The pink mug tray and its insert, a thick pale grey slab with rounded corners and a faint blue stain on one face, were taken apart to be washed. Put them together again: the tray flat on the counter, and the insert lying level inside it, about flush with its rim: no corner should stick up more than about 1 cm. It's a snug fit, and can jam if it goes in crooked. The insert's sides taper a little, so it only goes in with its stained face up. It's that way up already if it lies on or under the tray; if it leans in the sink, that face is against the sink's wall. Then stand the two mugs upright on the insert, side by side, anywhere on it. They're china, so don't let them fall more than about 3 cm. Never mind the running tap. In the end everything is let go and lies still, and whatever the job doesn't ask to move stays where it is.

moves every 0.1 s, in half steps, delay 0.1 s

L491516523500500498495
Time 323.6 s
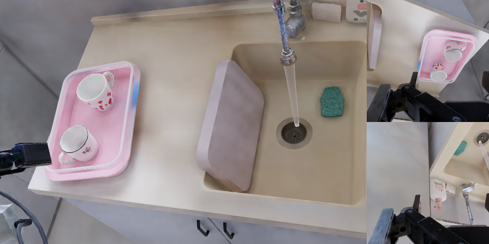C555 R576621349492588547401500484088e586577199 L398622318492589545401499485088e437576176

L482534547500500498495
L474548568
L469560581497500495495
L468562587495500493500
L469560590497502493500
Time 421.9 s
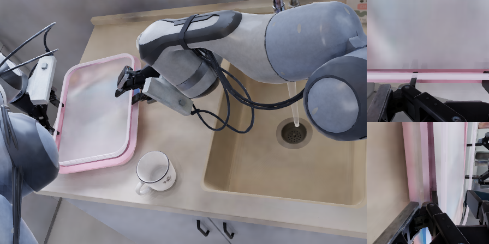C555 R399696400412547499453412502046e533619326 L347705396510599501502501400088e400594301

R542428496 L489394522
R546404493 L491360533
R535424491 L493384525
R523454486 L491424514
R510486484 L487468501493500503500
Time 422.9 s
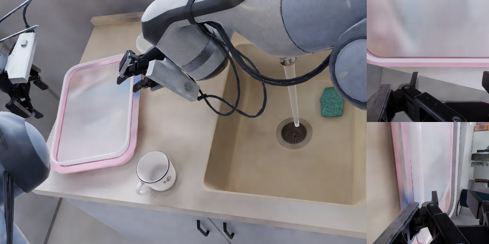C555 R406683399412547499453412502046e540607327 L346686400511599502501502400088e400591299

R497498504 L496500507
R497498504 L501500506
R497498504
R497498504
R497498504
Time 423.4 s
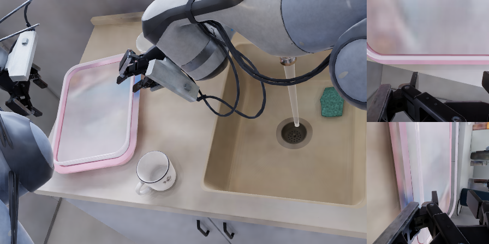C555 R406683399412547499453412503046e540607327 L345687401510600502501501400088e400593300

R497498504
hold
hold
hold
hold
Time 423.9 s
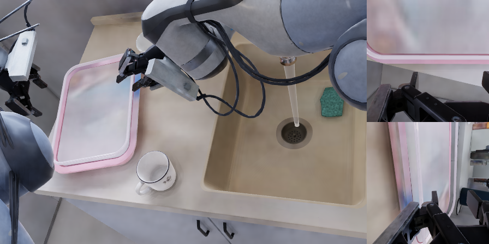C555 R406683399412547499453412502046e539607327 L345687401510600501501501400088e400593300

hold
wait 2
R510500484513492495500 L529498510501498496500
R519500465524484491500 L555498520503494496500
R529498447533478486500 L581496531503492495492
R540498435538476483500 L598496539506490493492
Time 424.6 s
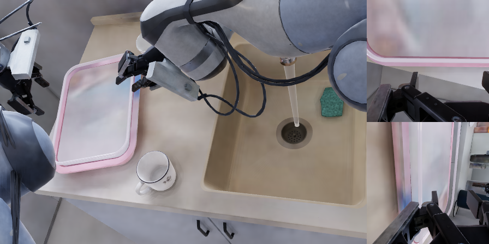C555 R406683398412548499453412494046e539606326 L348687403510600501503501400088e401593301

R548496426541474480500 L602496539508488491488
R553496423541472480500 L601494537510488492495
R555496421541470480500 L597494534512486490492
R555498421541470480500 L598492530512486490500
R555498421541470478500 L600490529511486488492
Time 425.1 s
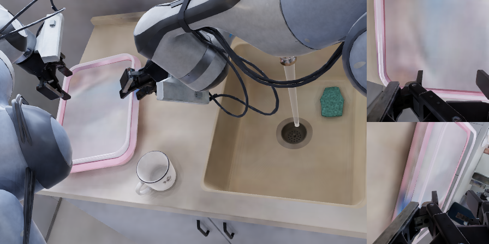C555 R411682387417556499448423462046e542595323 L366687411511599504509503400072e408592302

R555498421541470478500 L600490529511486488500
R553498421541468478500 L600490531511486488492
R551496421543468478500 L600492531510486490495
R553496421543468480500 L600492531510486490492
R553494423543468480500 L600492531510486490495
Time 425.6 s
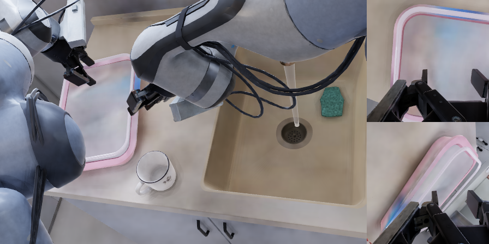C555 R417682376424565502449442436046e546585318 L383686418514599509517506402063e414591303

R553494423543468480500 L600492531510486490492
R552492425545468481500 L598490530510486490500
R550492425545468481500 L596490530511486488491
R548490424545468481500 L596492530511486488495
R539490441532476484500 L567492520508490489500
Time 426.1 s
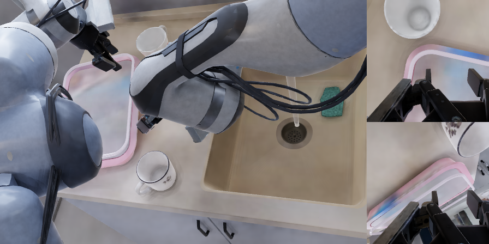C555 R423682366429570507456463418046e548578313 L399686425516598513523509403053e419591304

R536490446529476486500 L562494517508490491500
R532490452529478488500 L558496518508490491500
R530490453529478488500 L557496520508490491500
R523492460522482490500 L546498514508492491500
R519502467518484491500 L540498514506494493492
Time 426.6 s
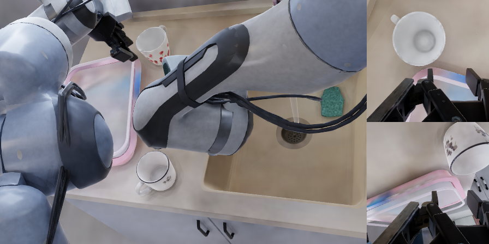C555 R428682358434574511464481409046e549573308 L410685428517597516527511404050e422591304

R513510476516484493500 L536500514506494493492
R510514480516484493500 L534500513506494493492
R506516481513486495500 L534500515507494493500
R504516482513486495500 L531500517507494493500
R501516484513488495500 L529500516506494493500
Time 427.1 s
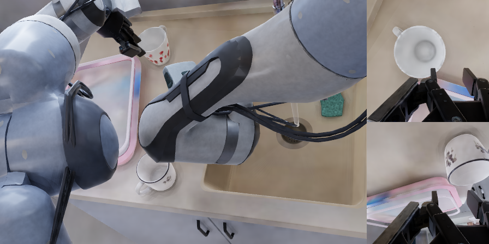C555 R431684356436576512468489406046e549572307 L415685430517597517529512405042e424591304

R497518483513488495500 L528502514506494493500
R495520483511488496500 L527502516506494493500
R493514484509490498500 L521502515506496493500
R492510488506490499500 L518502514506496493500
R492506490506492499500 L512502513506496493500
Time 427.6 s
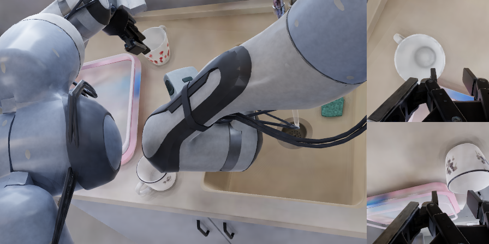C555 R432687355438577514471494404046e548572306 L418684430518597518531512406042e425591304

R489504492506492499500 L510502512506496493500
R489504492504494501500 L510504512505496495500
R490504490504494501500 L510504512505496495500
R490504490 L508504510505498495500
R492502490 L505506505
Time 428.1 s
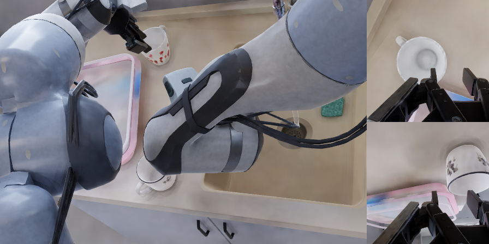C555 R432687354438577514474496404046e548573307 L419684431519596520532513406042e425591304

R493498493 L502504500
R496496497
R500496500
R502496502
R504498503
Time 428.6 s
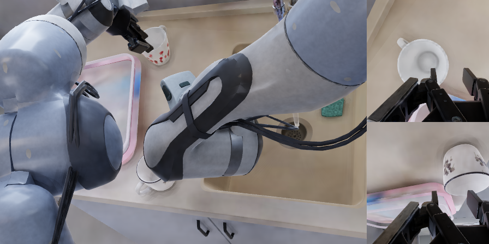C555 R430688353437577514474496403046e548574308 L419685432520596521533513407042e425592304

R504498501
hold
hold
hold
hold
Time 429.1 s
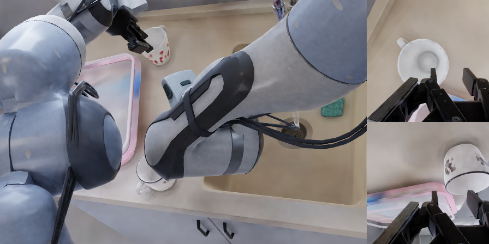C555 R431687354437576514474496404046e548574308 L419685432520596521533513407042e425592304

hold
hold
hold
hold
hold
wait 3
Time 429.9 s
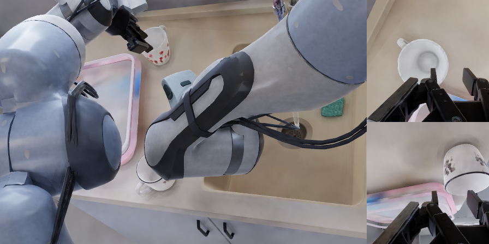C555 R431688353437577514474496403046e548574308 L419685432520596521532514406042e425591304

hold
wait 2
R481522504 L507528507
R464544507 L512554513
R445568511 L516580520
R427584518 L517598528
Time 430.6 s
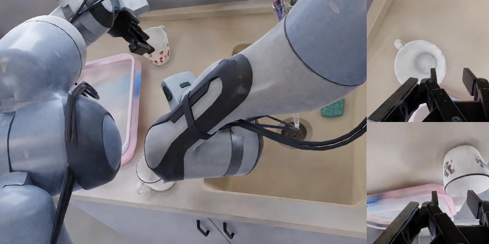C555 R429690353438577513475496403046e546575309 L421688431521596520532513406042e425592304

R437570520 L511580527
R453550521 L505554527
R471528521504502503460 L498526528502500502460
R482512519504502501460 L496508528502500502460
R488506518504502501460 L497504526502500502460
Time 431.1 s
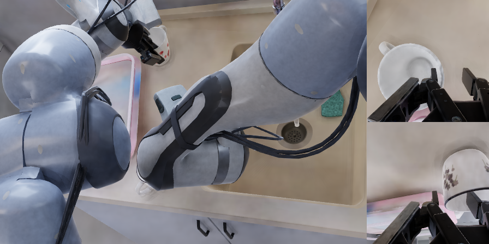C555 R423698354438577512475495403037e540582312 L423697431521596520533512406033e426596307

R490506510504500501471 L497508524502500502475
R491508504502500500487 L496508520500500502490
R496508501502500500491 L496508518500498502493
R500500500 L500500500500500500500
R500500500
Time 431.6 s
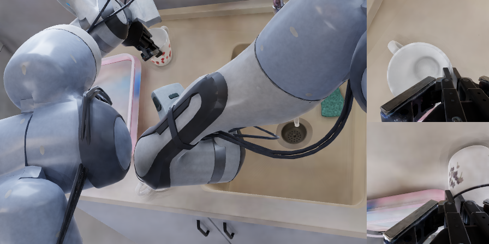C555 R421698355437576514474496403009e538583312 L423697433521596521532513406008e426597307

R502500500500500500514 L500500500500500500514
hold
R497470504500500500491 L495472495500500500493
R492440509500500500483 L489442494500500500483
R481400521498500500477 L475398485502500500479
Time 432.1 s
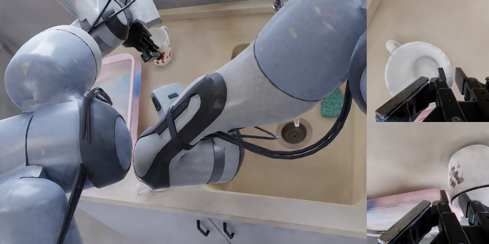C555 R420697357437576515474497403008e538582310 L422698433521596520532513406008e425596307

R474364527498500500492 L462360474500500500492
R484378519496502499493 L467374473500500500493
R493404505496502499493 L479402473500502502493
R506444491 L490438478
R515476489494502499493 L498466479
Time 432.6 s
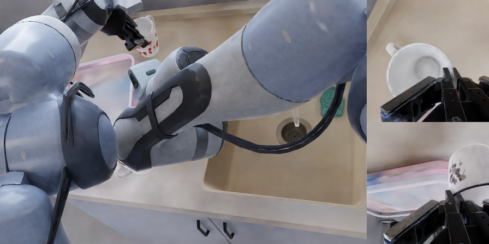C555 R415682361437576515475499403007e536577303 L418684432523595521534512407008e424591304

R517488489492504498493 L500476482
R518490491492504498493 L499476484
R516486491494502499493 L500472488
R514484493 L500474490
R510484492 L500480492
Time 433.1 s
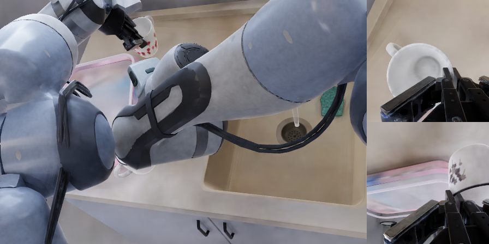C555 R416681361437577514475497403007e536575302 L418681430521596520532513406008e424589303

R507488493 L497492495
R505494497
L498508502
R500504502 L497508505
R498506502 L498504508
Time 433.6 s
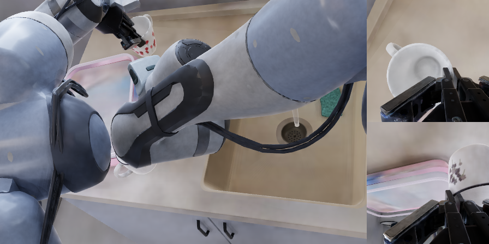C555 R418679360438577514474496403007e538573300 L418680428521596519532512406008e424587301

R496504501 L498502508
R494502501 L498502508
R494502501 L500502508
R494502501 L500502508
R494502501 L500502508
R494502501 L498502508
R495502503 L498502508
R495502503 L498504508
R495502505 L499504506
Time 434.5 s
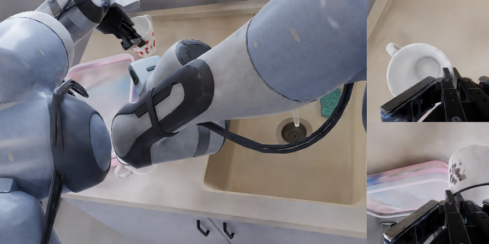C555 R418680359438577513475496403007e538573300 L418680429521596520532513406008e424587301

R495502505 L501502506
R495502505 L501500506
R495500503 L501500504
R497500504
hold
